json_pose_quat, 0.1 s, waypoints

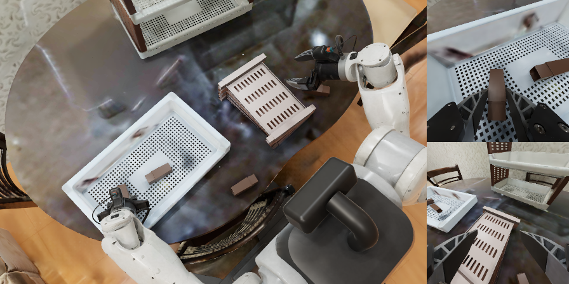R 356 -399 205, 75 31 -59, 38 -93 -1, 80. L 461 223 33, 52 -26 -81, -46 -89 -1, 30. Camera 72 218 1209, 27 -26 -93, -70 -72 0
{"right": {"position": [0.356, -0.399, 0.205], "rotation": [0.090, -0.874, -0.171, -0.445], "gripper": 0.080}, "left": {"position": [0.461, 0.223, 0.033], "rotation": [0.070, 0.925, -0.224, 0.300], "gripper": 0.030}}

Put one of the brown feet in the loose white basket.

{"left": {"position": [0.461, 0.223, 0.044], "rotation": [0.073, 0.923, -0.222, 0.305], "gripper": 0.000}}
